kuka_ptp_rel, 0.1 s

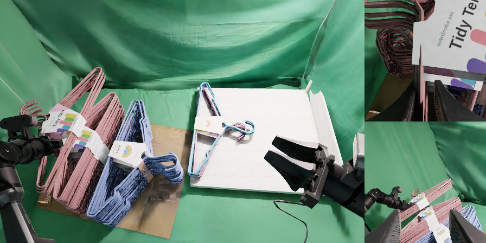R joints -10 52 -70 85 66 -43, 195 -133 510, 55 83 7, 76 -47 -45, 46. L joints 32 78 -87 -13 63 25, 322 468 308, 64 14 -76, 21 -98 -1, 16. Camera 2 3 910, 54 8 -84, 3 -100 -8

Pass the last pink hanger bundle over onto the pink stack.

R: PTP_REL {A1 -0.04, A2 0.07, A3 -0.07, A4 0.02, A5 0.05, A6 -0.02}
R: GRIP(46.1)
L: GRIP(0.0)
